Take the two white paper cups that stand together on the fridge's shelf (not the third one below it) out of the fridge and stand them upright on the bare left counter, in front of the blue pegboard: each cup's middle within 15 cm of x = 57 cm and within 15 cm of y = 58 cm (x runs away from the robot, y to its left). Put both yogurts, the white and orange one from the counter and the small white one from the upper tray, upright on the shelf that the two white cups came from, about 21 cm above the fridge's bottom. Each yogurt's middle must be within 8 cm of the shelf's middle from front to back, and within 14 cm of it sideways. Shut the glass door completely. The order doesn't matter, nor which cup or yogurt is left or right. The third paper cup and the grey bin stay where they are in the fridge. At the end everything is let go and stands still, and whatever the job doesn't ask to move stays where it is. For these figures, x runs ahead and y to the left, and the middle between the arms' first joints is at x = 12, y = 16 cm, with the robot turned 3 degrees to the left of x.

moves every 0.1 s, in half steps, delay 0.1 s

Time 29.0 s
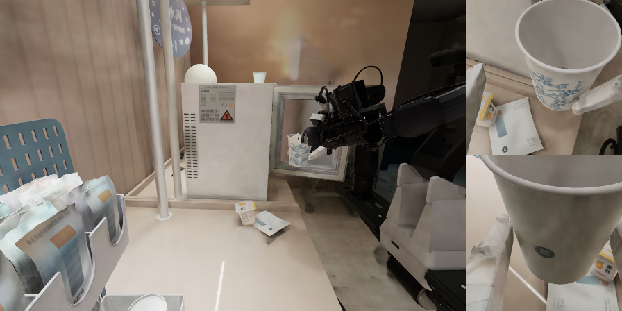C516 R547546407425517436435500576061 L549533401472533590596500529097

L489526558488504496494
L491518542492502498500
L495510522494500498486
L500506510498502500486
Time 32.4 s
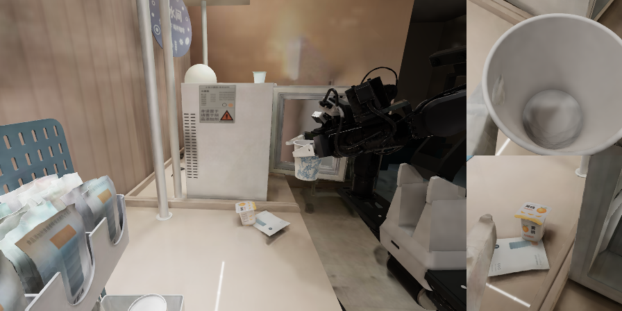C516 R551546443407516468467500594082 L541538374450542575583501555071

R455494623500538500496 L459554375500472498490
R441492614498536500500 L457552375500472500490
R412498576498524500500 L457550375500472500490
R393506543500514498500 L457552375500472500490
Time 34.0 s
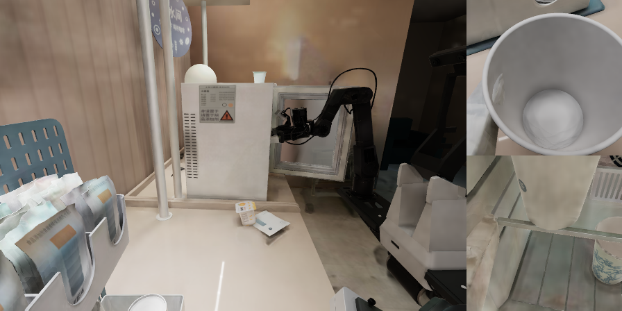C516 R520546466402517492492500600079 L511579289415542532535500594071

L489562474
L494544482
L496518492498500502520
L496506496498500502520
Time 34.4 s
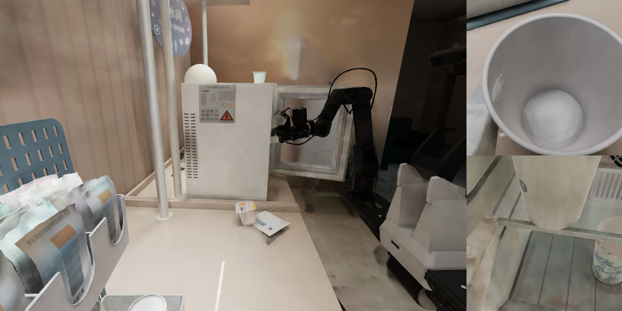C516 R520546465402517492492500600079 L509590285415543531534499594074

L498502498500500500514
L498504498
hold
hold
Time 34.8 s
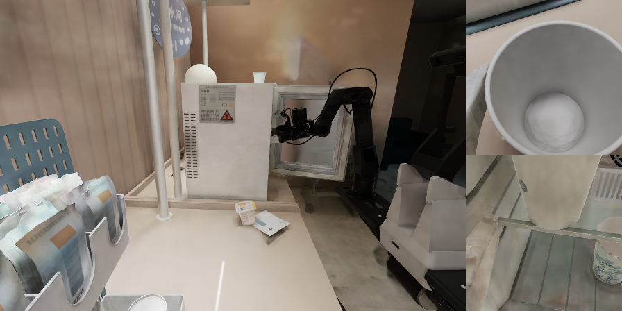C516 R520546465402517492492500600079 L508590284415542531534500594090

hold
R484502500 L514492494
R468504499 L528480489
R446508495 L556448481
R432508494 L575422474
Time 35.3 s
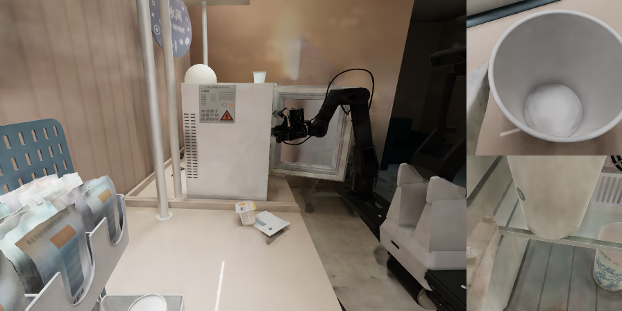C516 R516547465402517492492500600079 L512589283416543532535499594090

R444506495 L568408480498498504506
R462504497 L552410493498498504506
R482500498 L532434503498500502506
R494496500 L520454503
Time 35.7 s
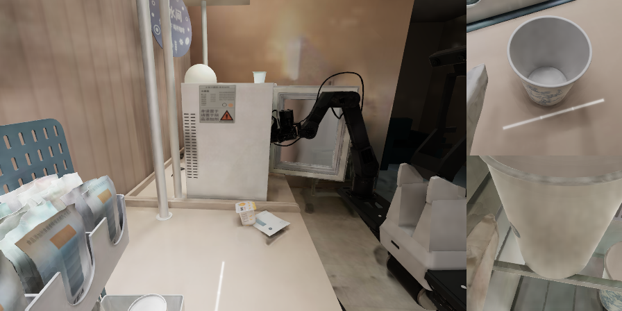C516 R507548464402517492492500600079 L524573281415542531534500594096

R500500500500500500493 L510480502
R500500502500500500493 L504492502
R500500502500500500486
R500500502500500500486
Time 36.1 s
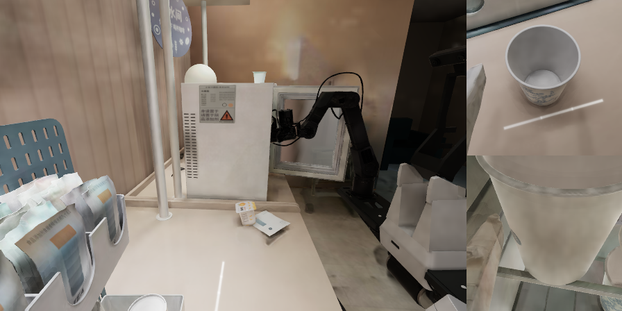C516 R506548464402517492492500600070 L525570281415542531534500594098

R500500502500500500486
R500500500500500500486
R500500500500500500486
R500500500500500500493
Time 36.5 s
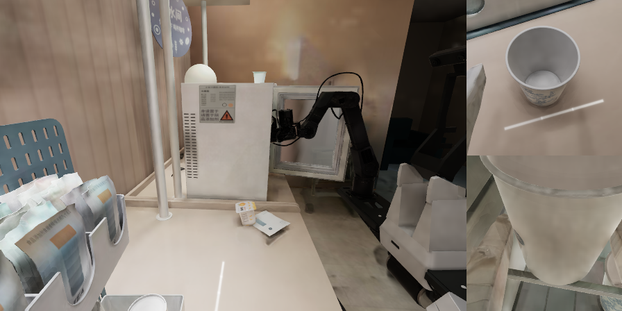C516 R506548464402517492492500600061 L525569281415542531534500594098

R500500500500500500493
R502490500500500500493
R504482500
R504484500
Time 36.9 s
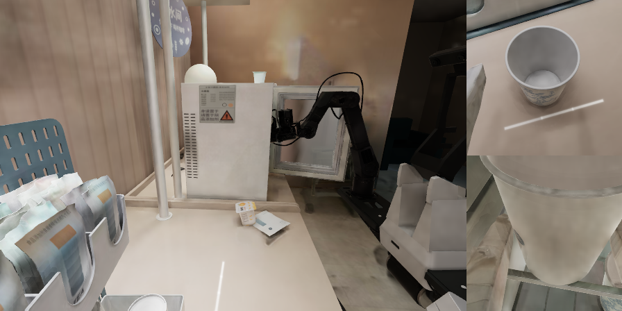C516 R506548464402518492492500600061 L525569281415542531534500594098

R502486500
R500492500
R500494500
R500494500
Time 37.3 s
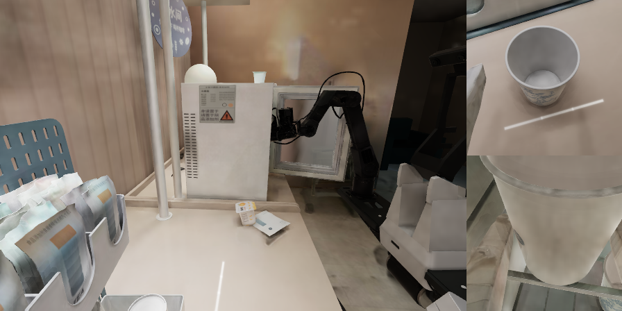C516 R507546464402518492492500600061 L525569281415542531534500594098

R502494500
R502494500
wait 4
R518500502 L504494516502504500500
R536500503 L507488530502508502500
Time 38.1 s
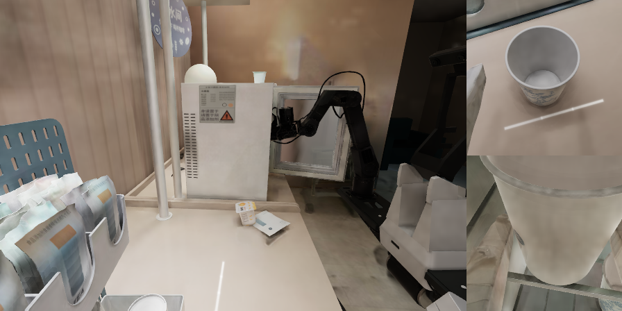C516 R507546464402517492492500600061 L526569281415542531534500594098

R578500506 L516472568502516504500
R610498509 L523460599504524504500
R632498509 L527448621506530506500
R638500505 L529448623506530506500
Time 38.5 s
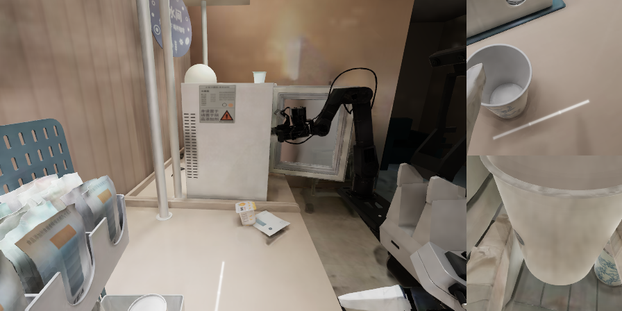C516 R523545465402517492492500600061 L529564295418540542545500589098

R625504471500490500490 L531450627506530506500
R611504439500482500490 L531450627506530504500
R579504398500472500490 L533450627506532504500
R557502375502468500490 L531448625506532506500
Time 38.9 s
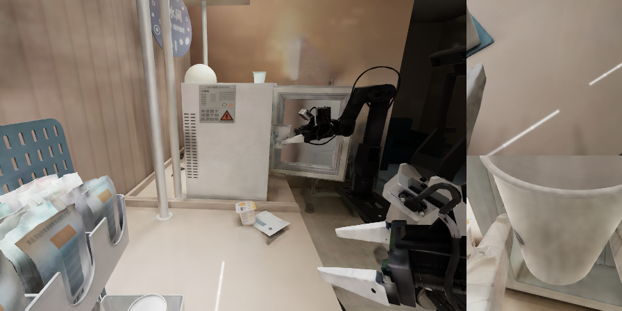C516 R547545455403517482482500598061 L536553322429535561565497576098

R535504361502464498490 L529446625506530508500
R524504357500460500490 L531446625506530506500
R504504358500456500490 L531448627506532506500
R486508360500454498490 L531446625506532506500
